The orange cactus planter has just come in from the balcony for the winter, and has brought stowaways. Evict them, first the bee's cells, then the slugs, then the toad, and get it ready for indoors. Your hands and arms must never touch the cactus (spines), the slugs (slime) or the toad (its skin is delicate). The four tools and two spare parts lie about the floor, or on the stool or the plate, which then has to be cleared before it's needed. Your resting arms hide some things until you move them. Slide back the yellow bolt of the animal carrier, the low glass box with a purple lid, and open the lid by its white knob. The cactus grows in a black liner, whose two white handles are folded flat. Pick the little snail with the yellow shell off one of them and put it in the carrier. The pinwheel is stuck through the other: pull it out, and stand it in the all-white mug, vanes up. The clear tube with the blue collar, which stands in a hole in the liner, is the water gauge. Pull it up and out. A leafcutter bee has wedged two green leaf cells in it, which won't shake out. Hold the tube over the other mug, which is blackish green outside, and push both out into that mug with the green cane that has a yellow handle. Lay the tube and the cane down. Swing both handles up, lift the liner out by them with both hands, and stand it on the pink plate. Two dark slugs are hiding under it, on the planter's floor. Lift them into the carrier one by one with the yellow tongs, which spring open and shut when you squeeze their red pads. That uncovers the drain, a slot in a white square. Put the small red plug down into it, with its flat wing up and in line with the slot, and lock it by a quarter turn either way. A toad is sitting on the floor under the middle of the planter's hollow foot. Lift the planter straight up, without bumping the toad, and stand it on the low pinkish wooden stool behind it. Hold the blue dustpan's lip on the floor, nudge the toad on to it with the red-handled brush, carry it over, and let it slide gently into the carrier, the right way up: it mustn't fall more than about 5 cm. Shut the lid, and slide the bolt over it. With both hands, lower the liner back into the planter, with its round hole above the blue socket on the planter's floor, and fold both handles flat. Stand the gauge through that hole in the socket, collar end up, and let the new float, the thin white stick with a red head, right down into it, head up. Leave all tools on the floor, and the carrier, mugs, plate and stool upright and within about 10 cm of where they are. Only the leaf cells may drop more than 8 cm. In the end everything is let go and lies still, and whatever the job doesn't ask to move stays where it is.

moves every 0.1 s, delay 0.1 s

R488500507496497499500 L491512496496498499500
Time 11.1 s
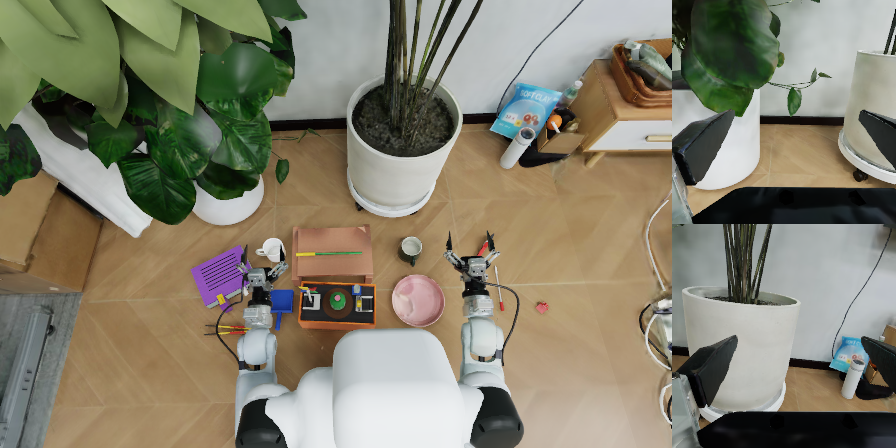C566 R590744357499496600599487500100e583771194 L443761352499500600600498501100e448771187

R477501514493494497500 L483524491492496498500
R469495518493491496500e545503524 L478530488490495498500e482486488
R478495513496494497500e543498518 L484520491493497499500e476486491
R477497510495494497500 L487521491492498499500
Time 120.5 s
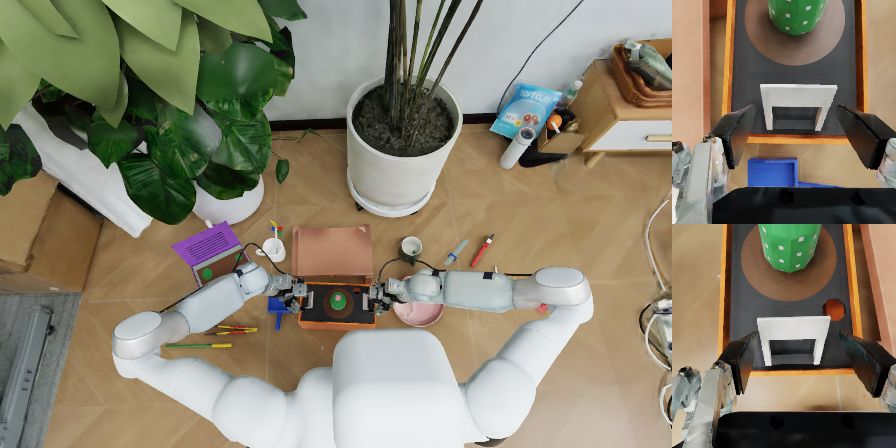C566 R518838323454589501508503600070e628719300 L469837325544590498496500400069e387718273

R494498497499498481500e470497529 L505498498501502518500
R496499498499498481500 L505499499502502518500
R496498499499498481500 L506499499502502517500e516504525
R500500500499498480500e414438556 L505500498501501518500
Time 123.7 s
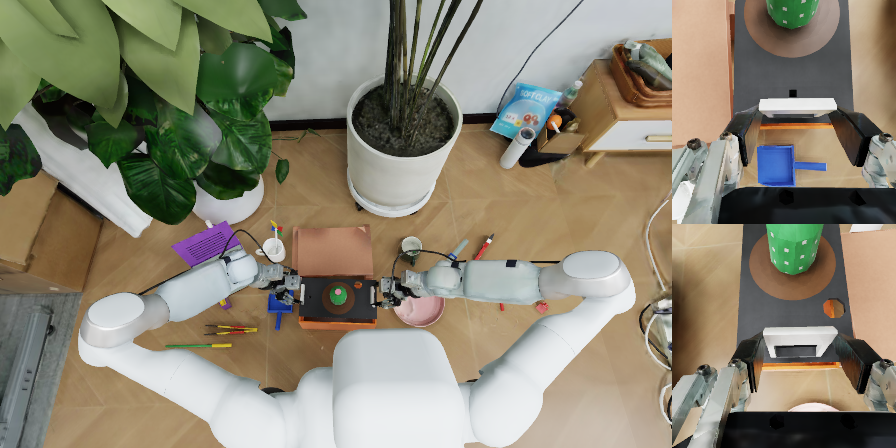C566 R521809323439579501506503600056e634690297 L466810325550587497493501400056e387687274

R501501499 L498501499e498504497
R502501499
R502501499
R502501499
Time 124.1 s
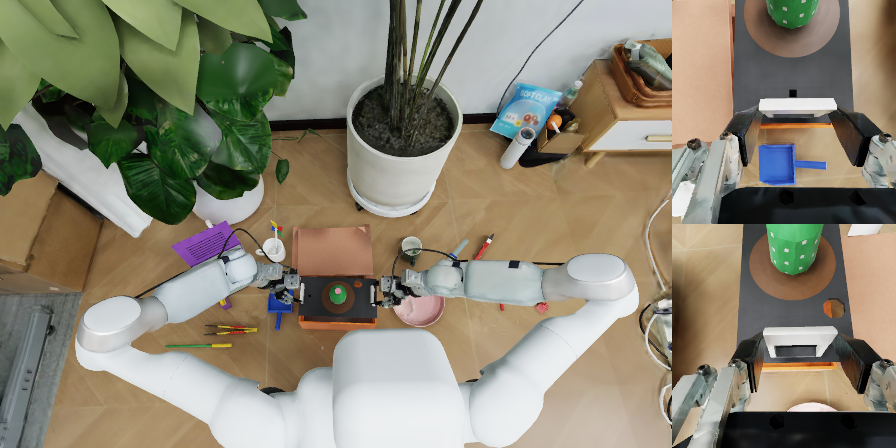C566 R521809322439579501506503600056e635690295 L466810324550587497494500400056e387687274

R502501500
R502501500
R502501500
R502501500
R502501500
R502501500
R502501500
R502501500
R516501501 L514500502
R531501502 L529500503
R534503502 L533499503
R534503502 L532500503
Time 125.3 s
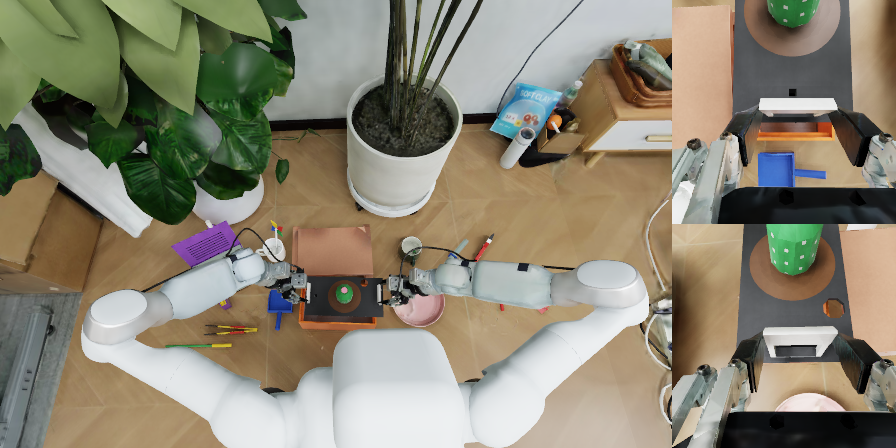C566 R529809323439579501505502600056e639690289 L474810325550587497495500400056e389687279

R536502502e518504470 L535500503
R534502502e517505471 L533500503e511508519
R533501502 L532500504e511510518
R536501502 L535500504
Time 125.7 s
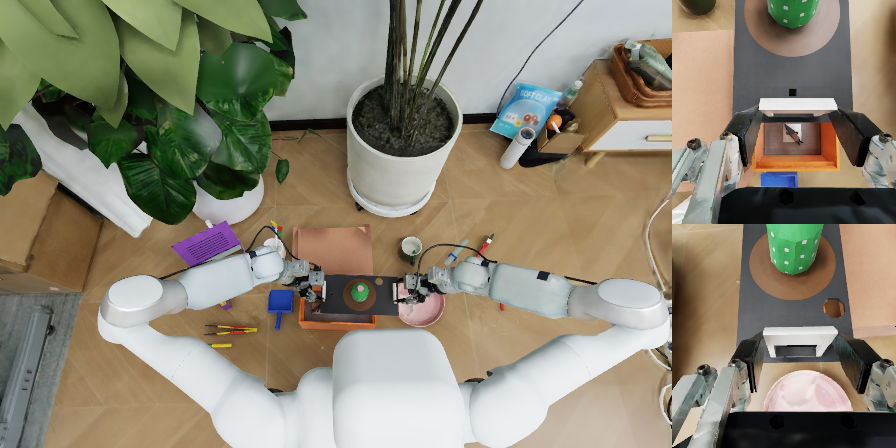C566 R542808324439579501505503600056e645690279 L487810326550587497494499400056e395688287

R535502503 L533499504
R534502502 L532499503
R536502502 L535500504
R534503503e509508476 L533500504
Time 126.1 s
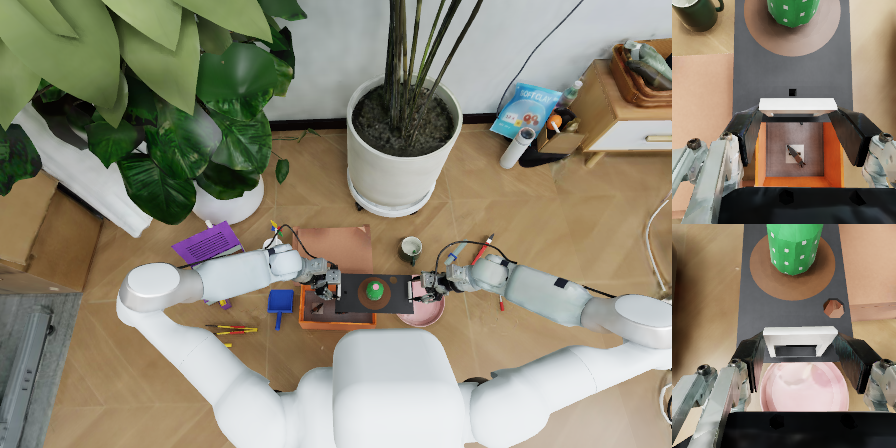C566 R556809326439579501505503600056e649691270 L501810327550587497494499400056e401691295

R534502503e508509476 L532500505501502500490e516512517
R536501503 L534500505e518513518
R534502503 L533499504
R534501504 L534499504
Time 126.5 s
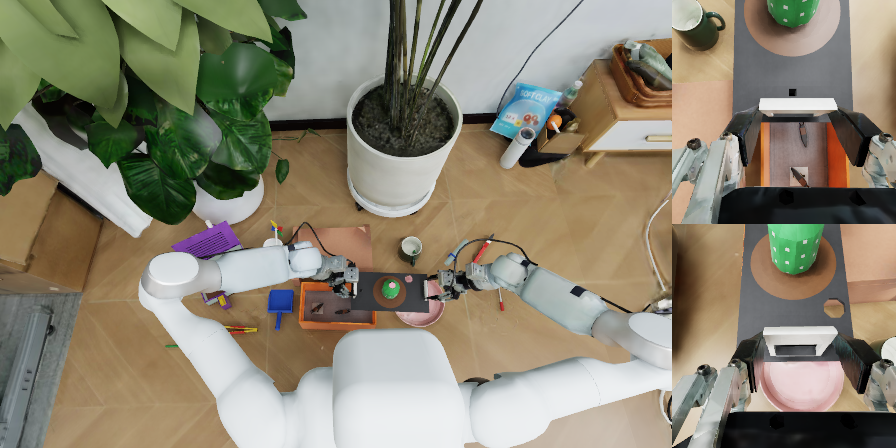C566 R569809327439579501505503600056e652694262 L513810329550587496493500400056e408695303

R536501503 L536500503
R535502503 L534499503
R535501503 L533499503
R537501503500501500490e502505487 L536499504
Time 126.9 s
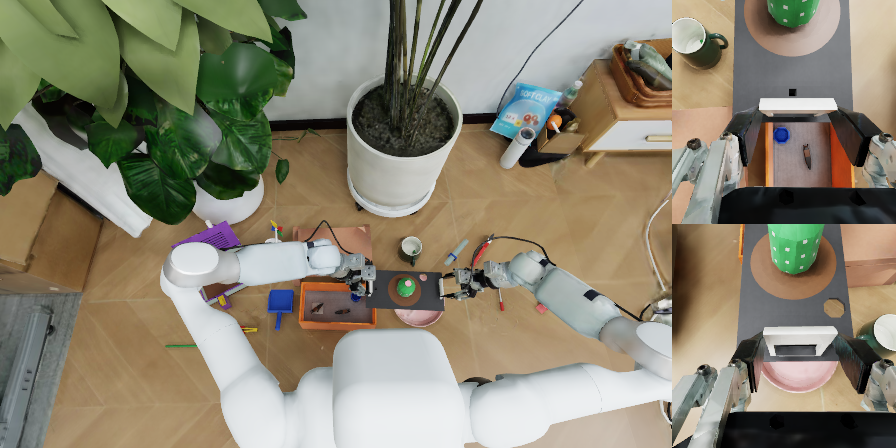C566 R581809328439579501505503600056e653695258 L526810331549587496493500400056e418697310

R535502503e502505489 L534499504
R534505503 L533502504e530500515
R536508504 L535506504e534501516
R532508503 L531507503
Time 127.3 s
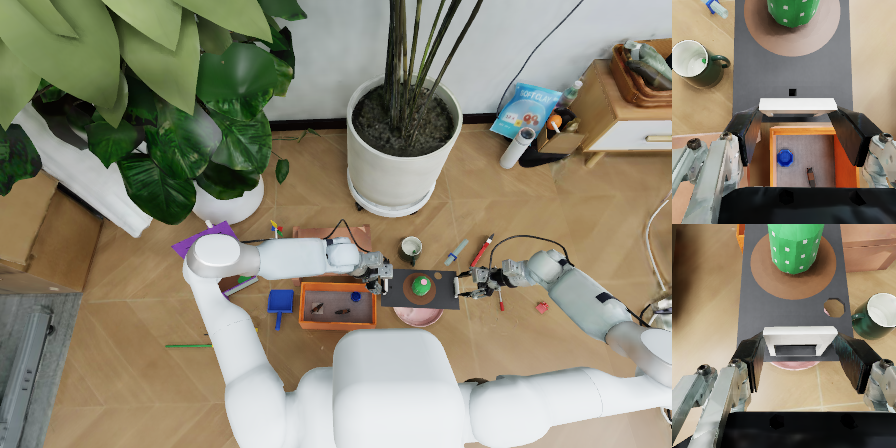C566 R595810329439579502506503600056e653696257 L540811332549587496493500400056e428700315

R521520502 L520518503
R512532501 L512530501
R508532499 L508531499
R506533498e495509521 L505531498
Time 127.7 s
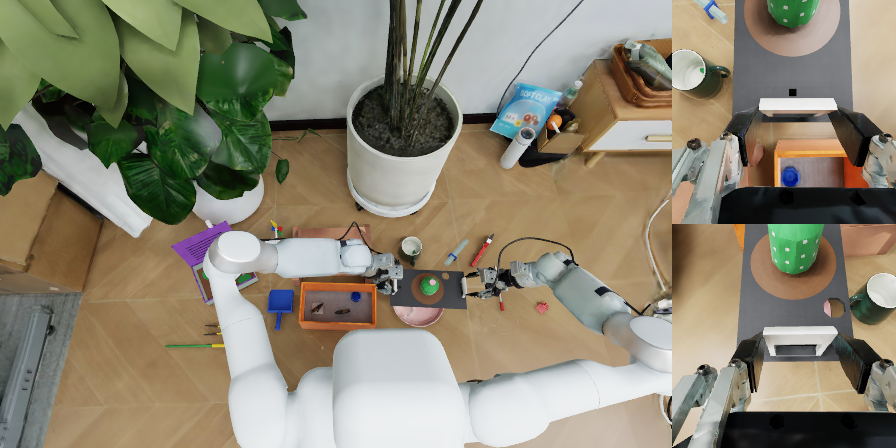C566 R601819330439579502506502600056e652697264 L545820333549587496493500400056e436705319

R503536499e494514522 L503534500
R501534498 L501533499
R501534498 L501533499
R502536500 L501534500
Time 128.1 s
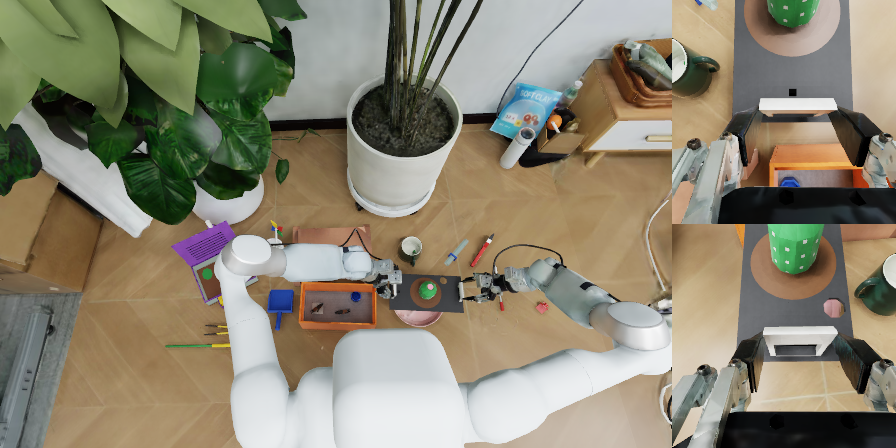C566 R601832330439579502506502600056e649702272 L546833333550587497493500400056e439714319

R502534498 L501532499e504530495
R502534498e492523513 L502533498e503533493
R503537498e492528511 L503534498
R502529499 L502527499
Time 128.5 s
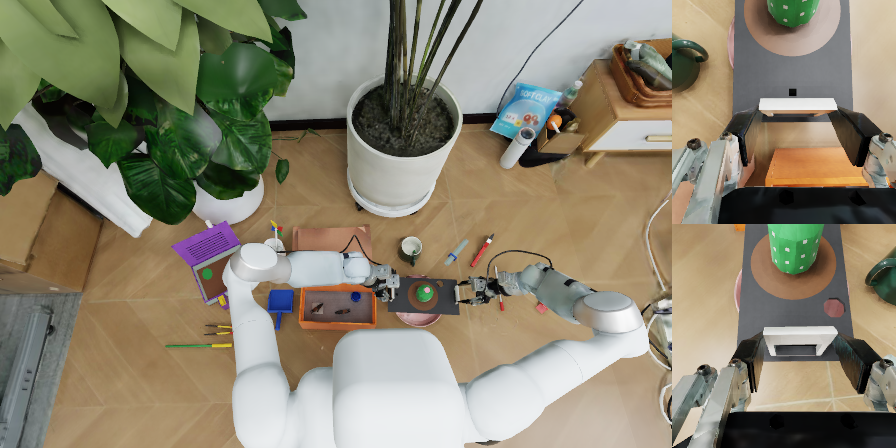C566 R601846330439579502506503600056e645710279 L546847333549587497493500400056e442724317

R502520499 L502518500
R502516500 L502513501e500517494
R501510500 L501508500e498513495
R501504499e501504496 L502502499
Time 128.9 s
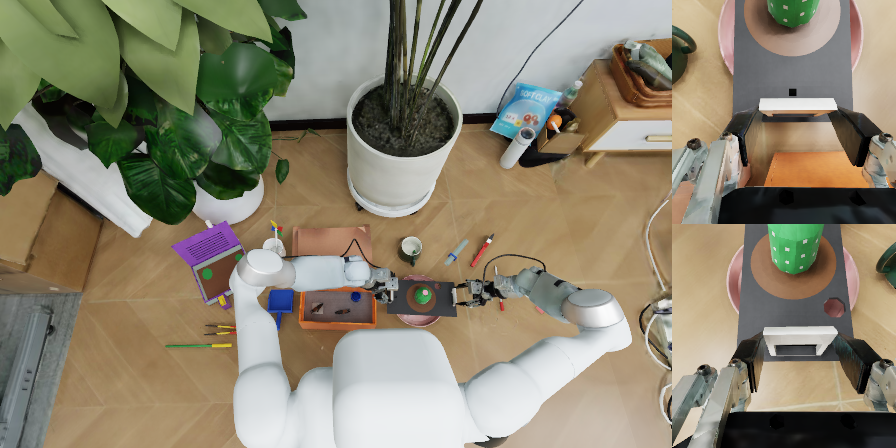C566 R601852330439579501506503600056e643716282 L546853333549587496493500400056e443730316

R502501500500501499523e503502494 L502499500500501499523
R501500500501501500523 L502499500500501499523
R500500499501500500520 L502499500501500500520
R496500498500499501508 L503498498501501499509
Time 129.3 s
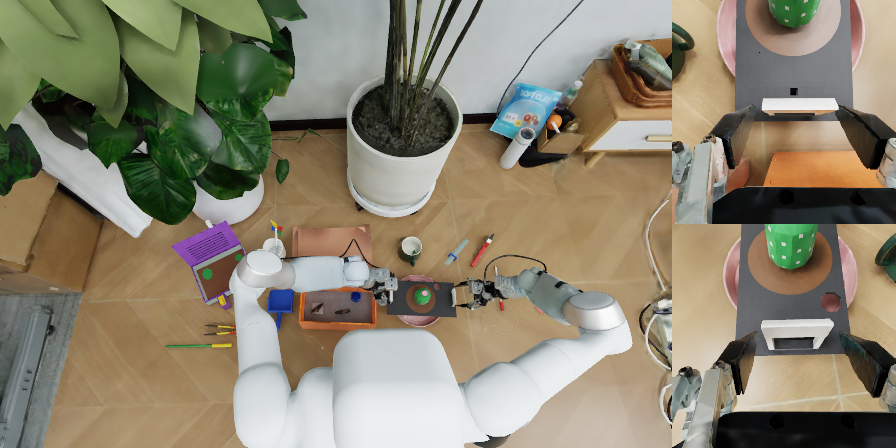C566 R603852330440580503507502600076e643716281 L545853334549587497493500400076e443731315

R496500499 L504497497
R496500499 L503498497
R496500498 L503498498
R496500498 L503498498
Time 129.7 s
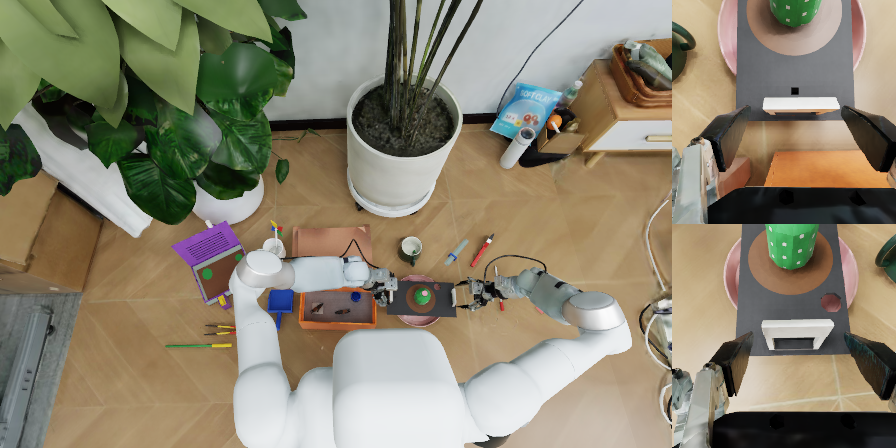C566 R602852330440580503507502600078e644715280 L545853333549587497493500400077e441729315

R506478498 L496475498
R516457497 L487453499
R515443500 L490438502
R505440500 L497435499e473468498
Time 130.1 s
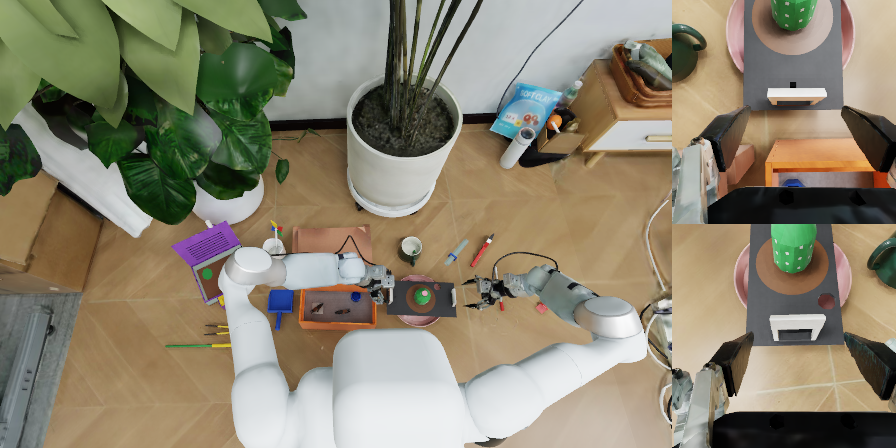C566 R609839329441580502507503600078e648709273 L540839334549587497493501400077e436723315

R496461502e511487471 L503459497e484484498
R494485504e504499487 L504484498
R493499499 L502499496
R496500497 L501500497
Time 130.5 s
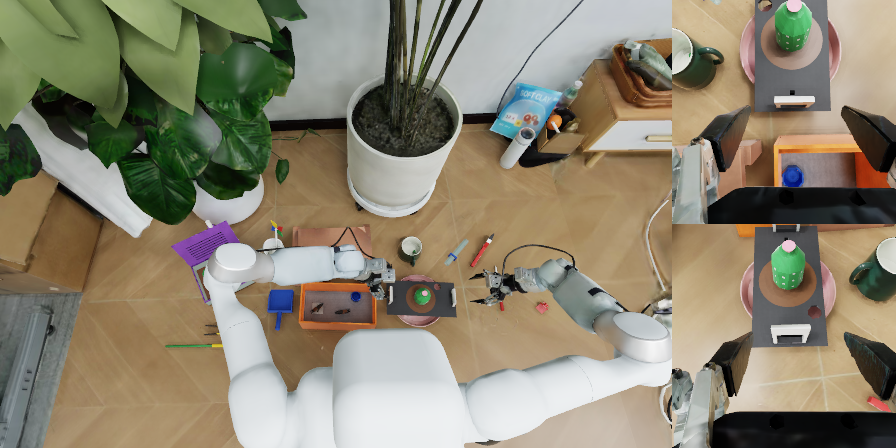C566 R609829330440580503507502600078e651704265 L541829334550587497492501400077e431717315

R496500498 L501500498
R496500498 L501500498
R496500498
R496500498
R497500498
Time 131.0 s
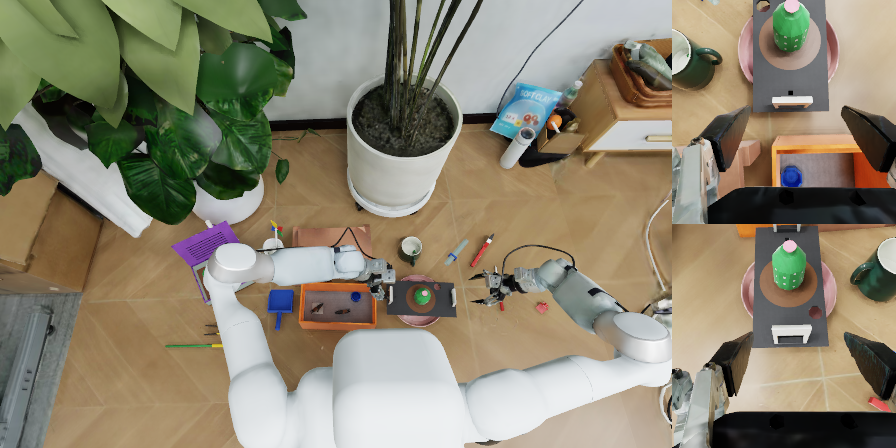C566 R609829330440580503507502600078e651704265 L541829333550587497492501400077e431717315

R497500498
R497500498
R497500498
R497500499
R498500499
R498500499
R498500499
R498500499
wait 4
R511500509501498495485 L486500500500505501522
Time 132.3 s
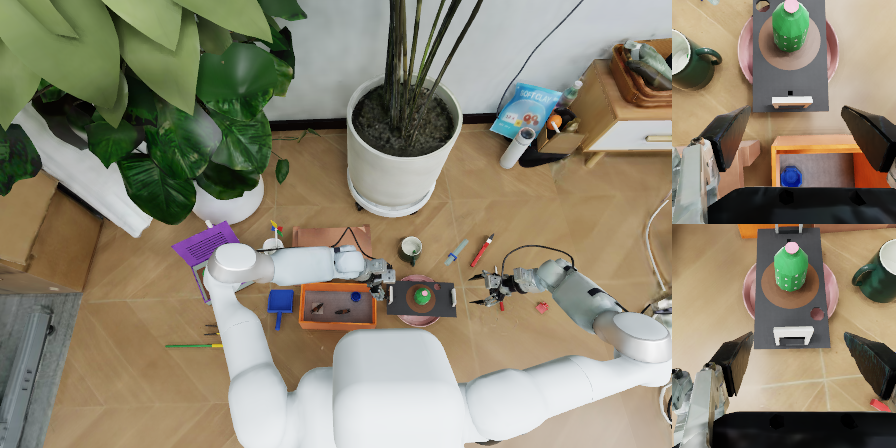C566 R608829330439579502507502600078e651704266 L541829333550587497492501400077e430716315

R523501519502495490485 L472500500500510501522
R530498528504495488488 L463501504501511502517
R532499528504495488500 L462502505501510502507
R534501524503495488500 L463501503501511502500
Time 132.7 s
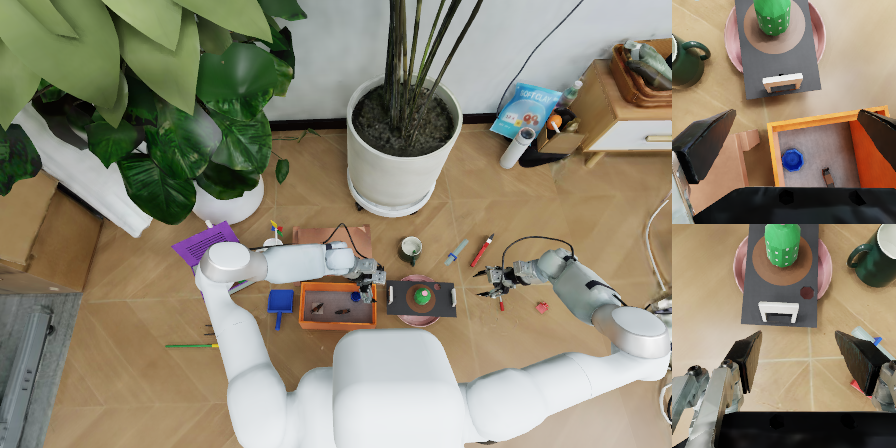C566 R618830337452588501498498600063e650704269 L530829332548587489476501403099e426712314

R534501523503495488500 L462501504501511502500
R536503518504495488500e498504504 L462501505501511502500
R537506513504495488500e499505501 L461501505502511502500e486494493
R536508510503495488500 L463501504502511502500e486496493
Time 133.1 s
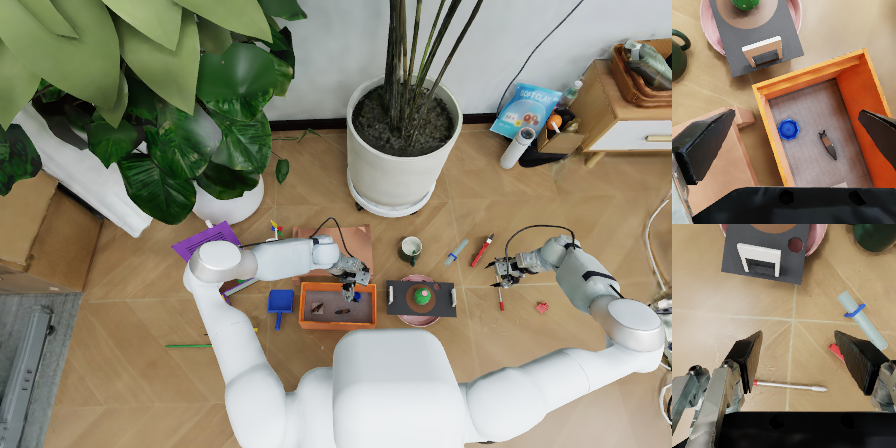C566 R631833343467594501489495599063e649704272 L515830332543588482459502409099e422707312

R537510505503495488500 L465500503501510502500
R536510502504495488500 L465500504501511502500
R537511497503495488500 L462501505501511502500
R536512495503495489500 L462501504501511502500
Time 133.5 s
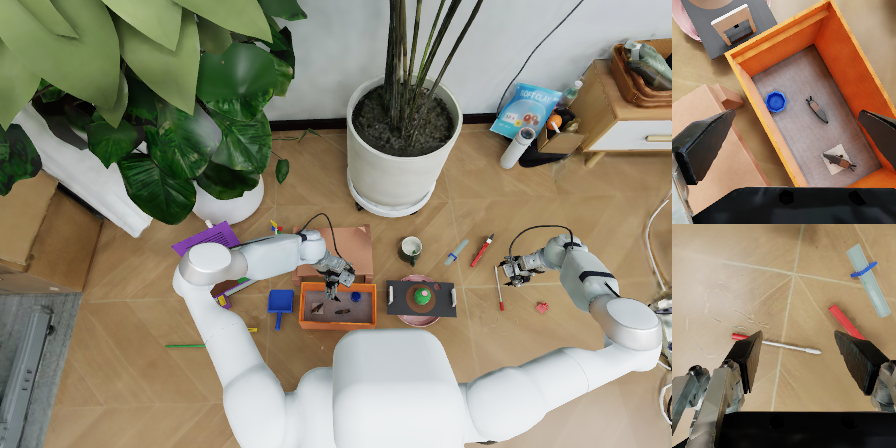C566 R646838344484599504479493598063e649705272 L502830332538589476444502417099e418705310

R536513495503495489500 L462501504501511502500
R538514492502496488500 L463501504501510502500e489499493
R537513490503495488500 L463501504501510502500e488501492
R535513488503495488500e503505489 L465500503501511501500
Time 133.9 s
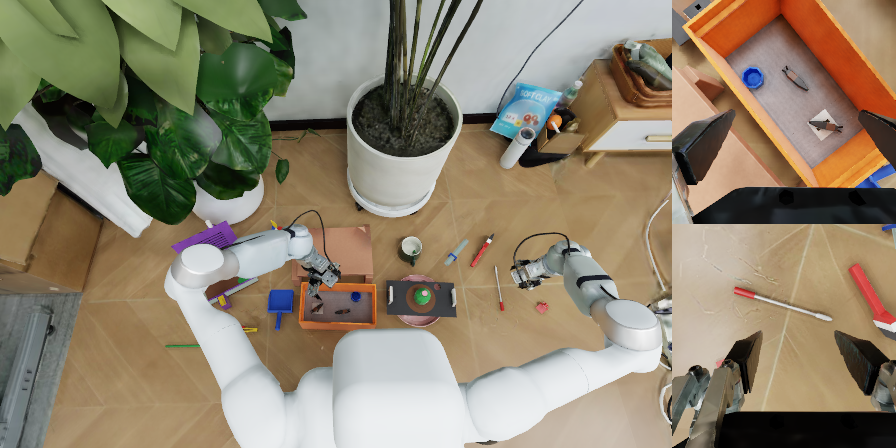C566 R660843342500600508470492595063e649706271 L487830332532590471431501428099e415703308

R533514485502495488500e503506489 L466500503501511502500
R529515485503495489500 L477500503501506502500
R527515482503495489500 L491499504
R528516477502495489500 L498499502
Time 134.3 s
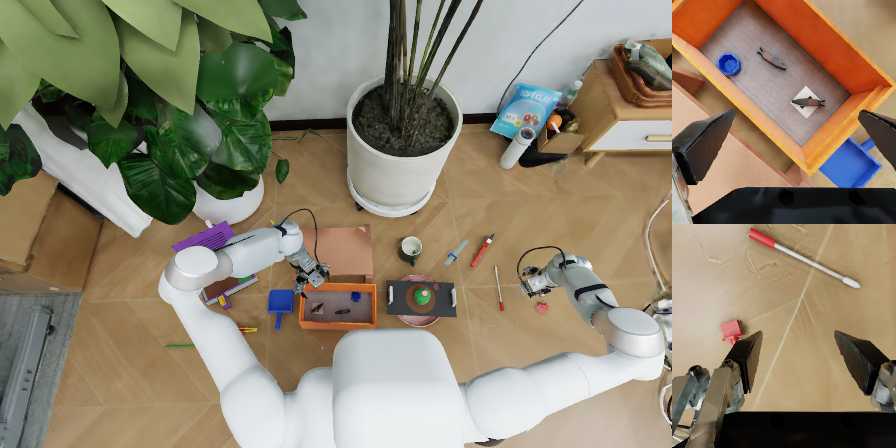C566 R674849337516598514462494592063e650707267 L479831332527591469424501435099e413703306

R526516475502494489500 L499499502
R525515473502494488500 L499499502
R522514473502495489500
R512510481501497494500
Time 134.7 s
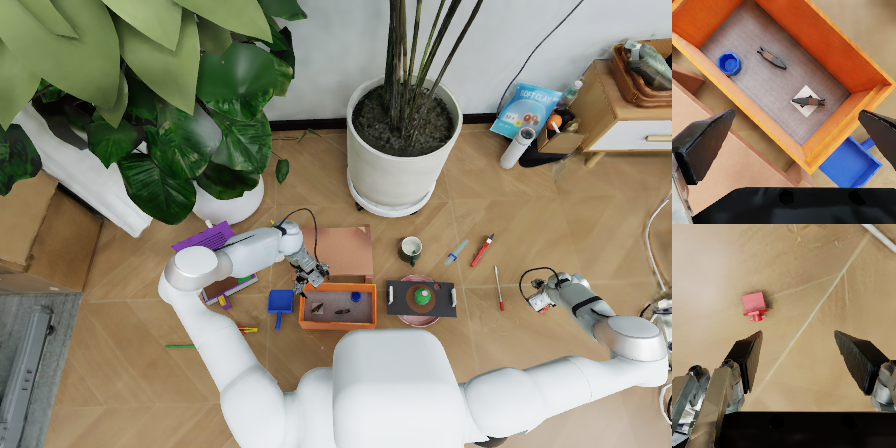C566 R685855328531593519454497589063e651708265 L479830333527591469424501435099e412703306

R510508485500497495500
R512507488501497494500
R511508486501497495500
R508507488501498496500
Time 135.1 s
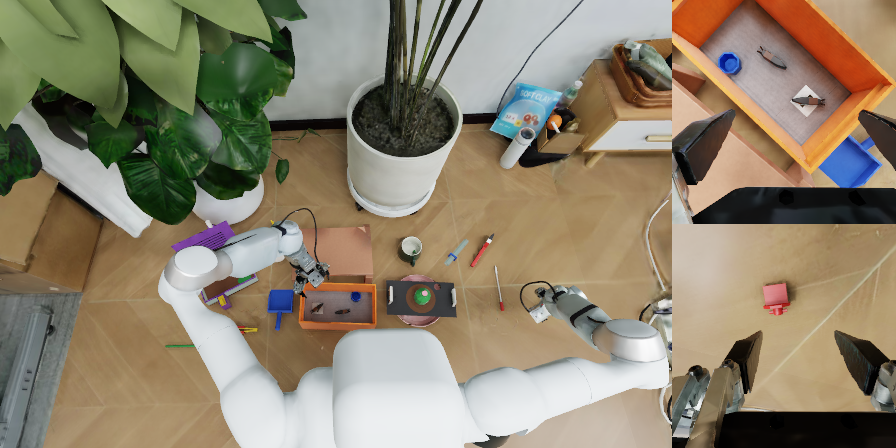C566 R689858323537590522450499587063e651708264 L478830333527591469424501435099e412703306

R507505491501498496500
R505504492500498497500
R504504493500499498500
R505503495501499498500
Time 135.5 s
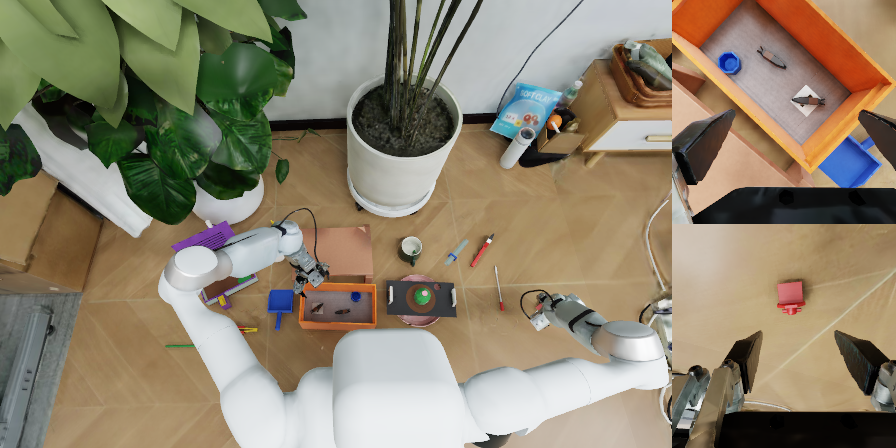C566 R692860320540588523449501586063e651709263 L478830333527591469424501435099e412703306

R505503495501498498500
R506503494500499497500
R504502496
R502501499e501502496
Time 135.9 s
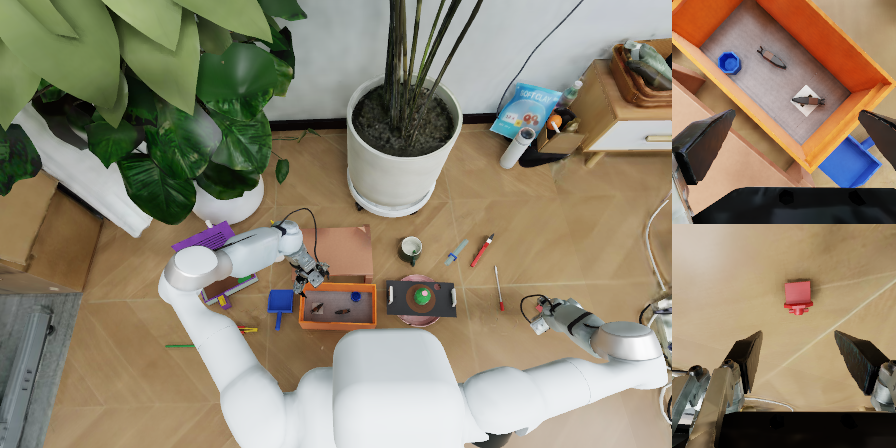C566 R693861318542587525447502585063e651710263 L478830333527591469424501435099e412703306

R502499499e501501495
R503499499
R503499499
hold
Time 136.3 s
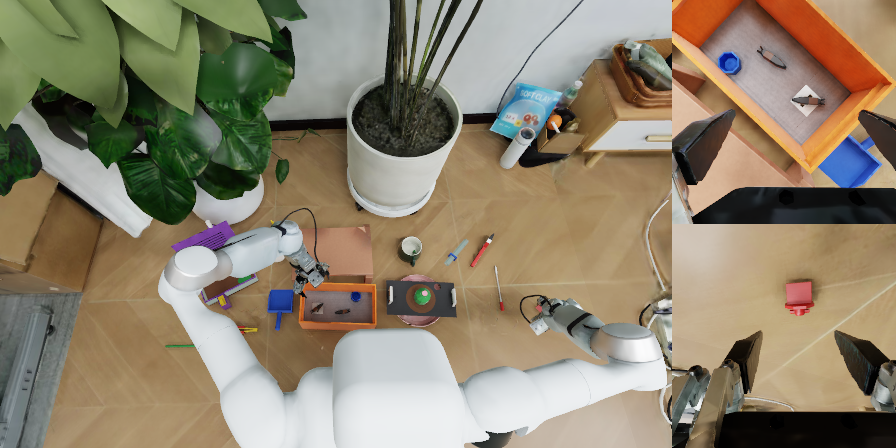C566 R693861318543587525447502585063e651711263 L478830333527591469424501435099e413703307

R502499500
R502499500
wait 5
L487500508497497505460
L474500516494494511460
L476501519495495510466
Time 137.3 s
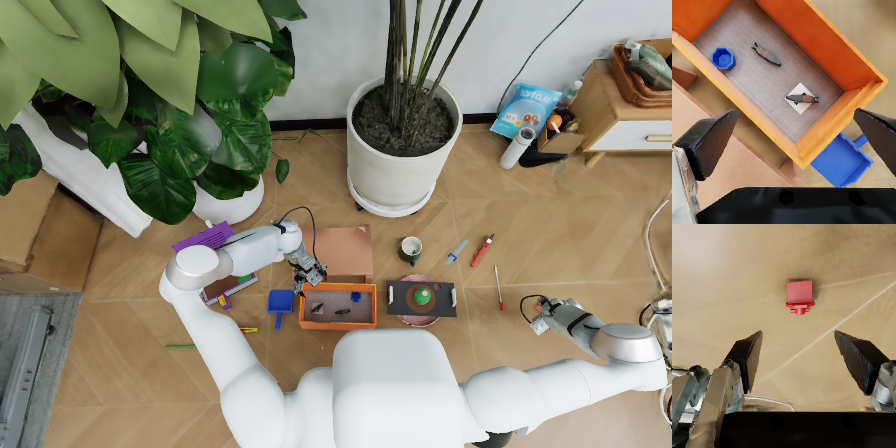C566 R693861318543587525447502585063e651711263 L473830335522591465427492432075e415703308

L475501518495495510484
L470503517494494512500
L475504514495495510500
L474506510495495510500
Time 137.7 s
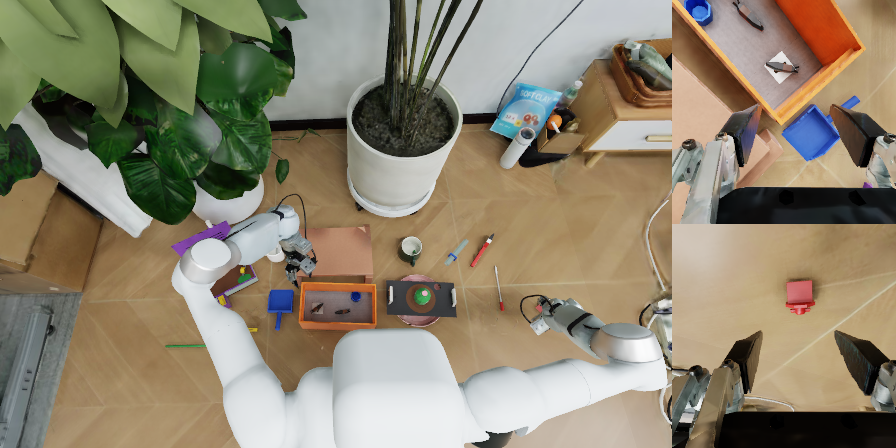C566 R693861318543587525447502585063e651711263 L463830341511591459434476429059e421704312

L468508506494494513500
L473507504495495511500
L474509499495495510500
L470511495494494512500
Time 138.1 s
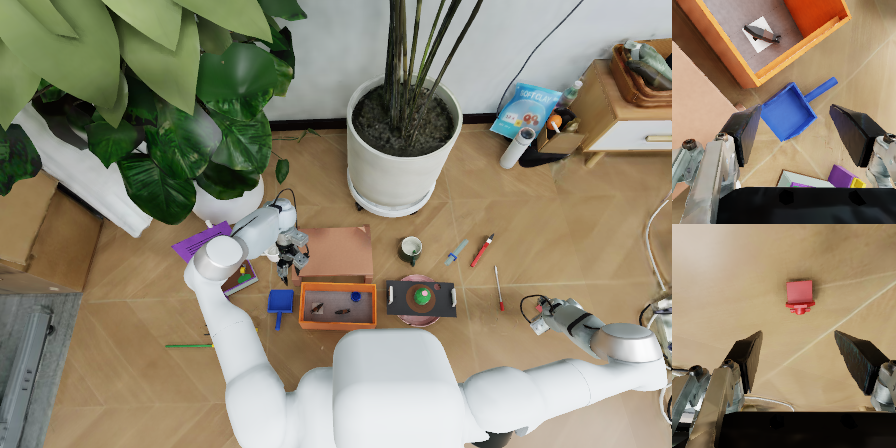C566 R693861318543587525447502585063e651711263 L452832342501588453444461427059e425708314

L473511494495495510500
L474512493499495509500
L471514490502494510500e500495501
L467515486502495511500e498494500
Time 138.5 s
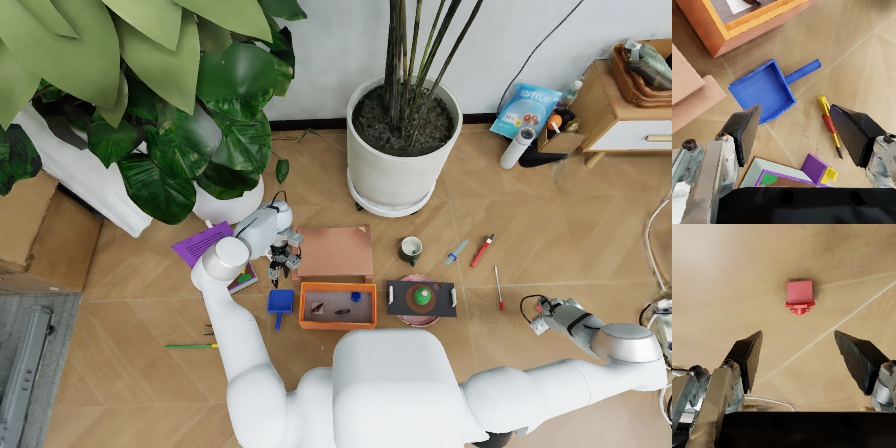C566 R693861318543587525447502585063e651711263 L441837339493586450457452423059e426710314

L465513485505496511500
L469514485510495510500
L476510484508497507500
L480510481507498506500
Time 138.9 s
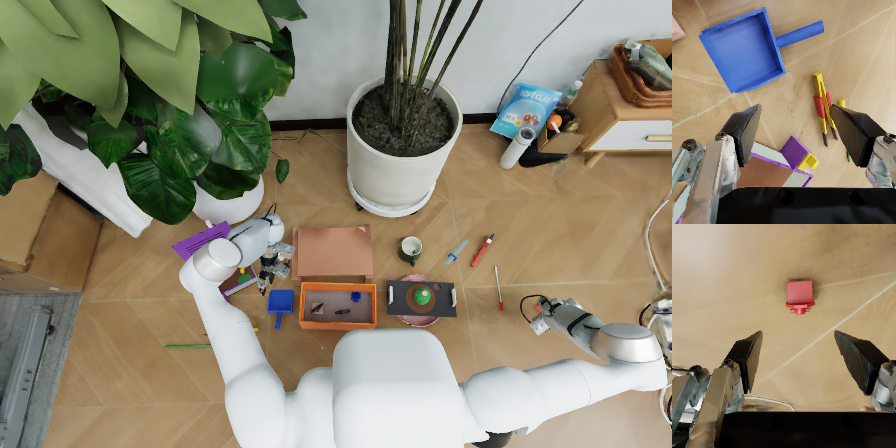C566 R693861318543587525447502585063e651711263 L427842334483589459469455416059e421706312

L477513482510496508500
L479511481508497507500
L482512478508498506500
L481514478511497508500
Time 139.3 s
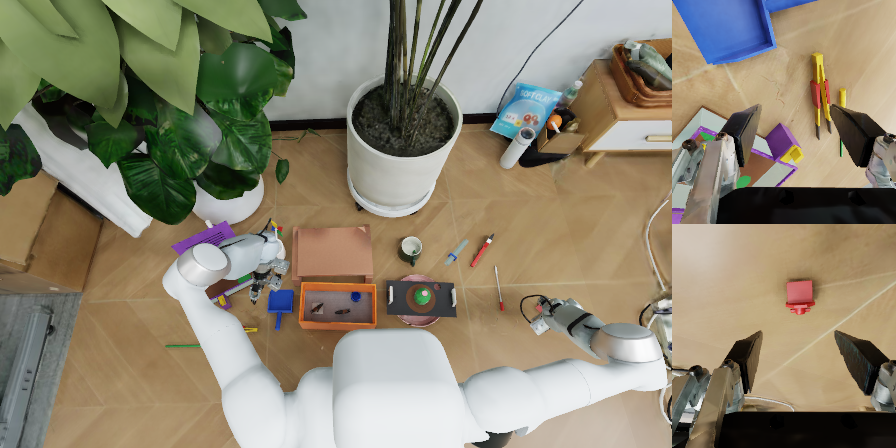C566 R693861318543587525447502585063e651711263 L419846330474592471478465409059e414703308

L483512476508497506500
L487513474507497506500
L484516475510496508500
L487515473507497506500
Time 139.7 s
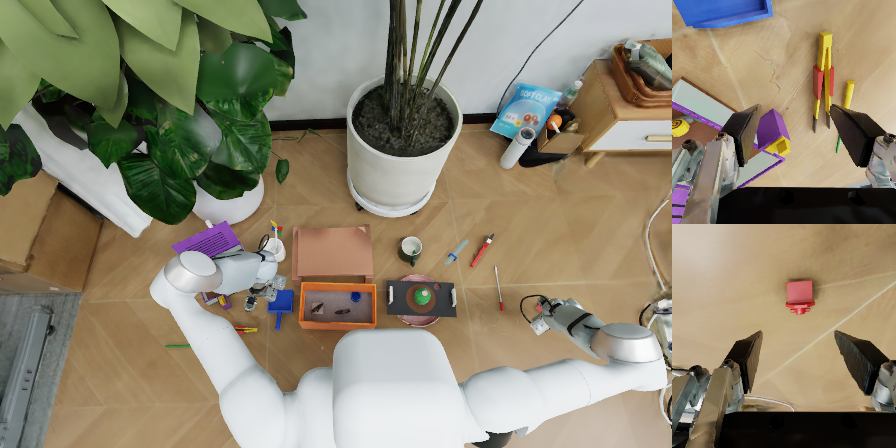C566 R693861318543587525447502585063e651711263 L410851322464592484487478403059e409704304

L488515472507497506500
L487515477509497507500
L490515472507497506500
L494508483504500504500e531493524
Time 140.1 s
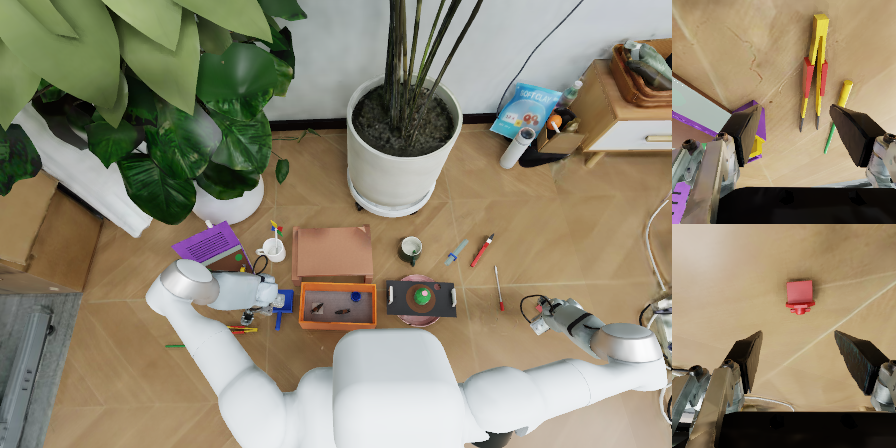C566 R693861318543587525447502585063e651711263 L406858312457590492495489401059e409707303

L491503489503501504500
L491505490504499504500
L493507487503499504500e520505512
L495506488502500503500e519505511
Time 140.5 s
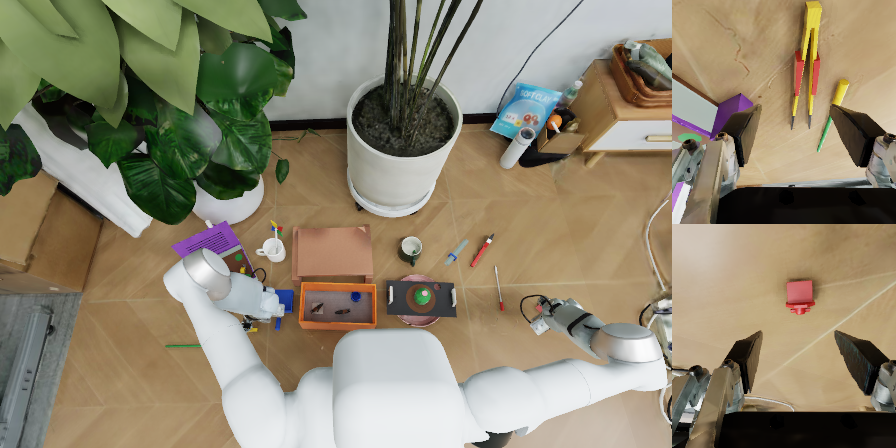C566 R693861318543587525447502585063e651711263 L403859309452588497497494400059e417707309

L496505490502500502500
L496504490502500502500
L497504490502499502500e511506506
L497504491502500502500e514506507
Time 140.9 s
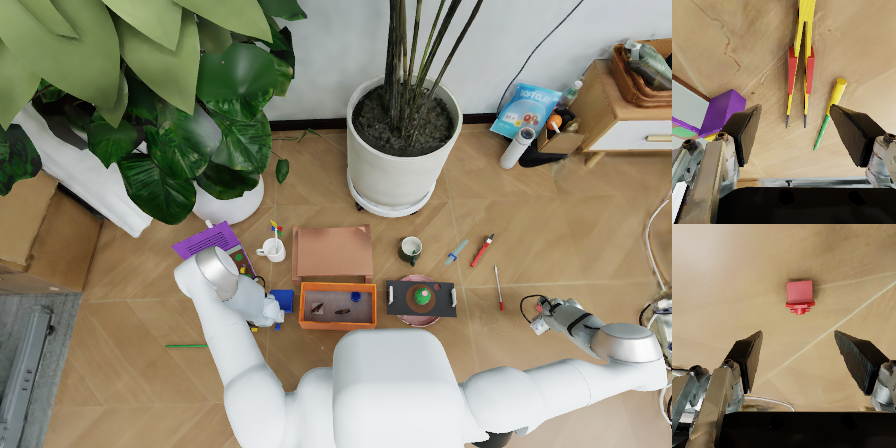C566 R693861318543587525447502585063e651711263 L400861306449586499498498400059e421709311

L498505493502500502500
L499503492
L501502495e505501503
L502501498e506499503
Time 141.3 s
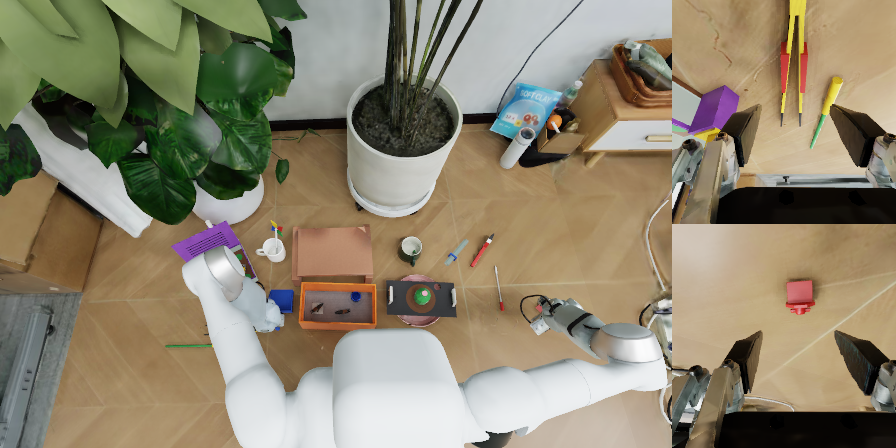C566 R693861318543587525447502585063e651711263 L400862304448585501499500400059e424710313

hold
hold
hold
R503514504501498500500 L497512500500500499494
R507528508501496500500 L493523500499500499494
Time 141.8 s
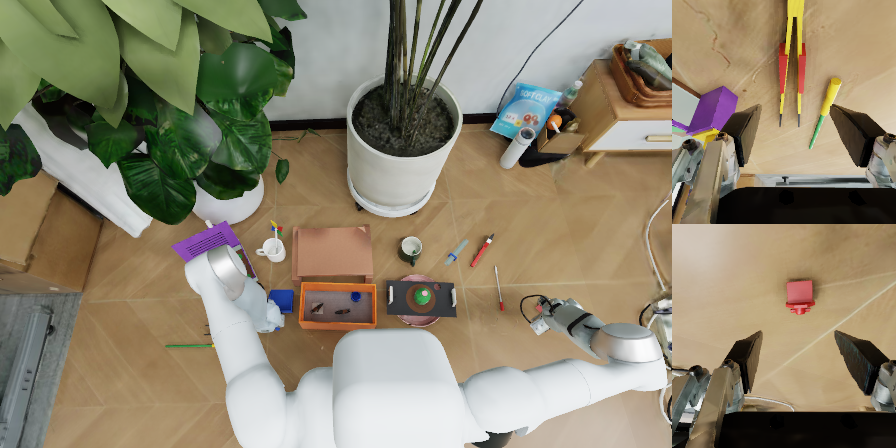C566 R694863319542587526447501585063e650713265 L400863304449586501499500400058e426712314

R508536507500495499500 L489528499499499501495e518526504
R511535507500495498500 L489528501e522526505
R512534506500496498500 L488528502
R511526505 L487521500
